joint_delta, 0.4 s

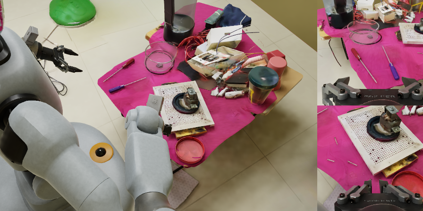R joints -14 20 -49 130 87 -41 32, 398 -138 108, 45 31 -84, 61 -79 4, 15. L joints 115 -80 -73 -136 -13 33 45, 300 327 139, 78 -22 -58, -28 -96 -1, 102. Camera 1 -663 1038, 37 52 -77, 82 -58 0

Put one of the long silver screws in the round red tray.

R790674238418651498561499
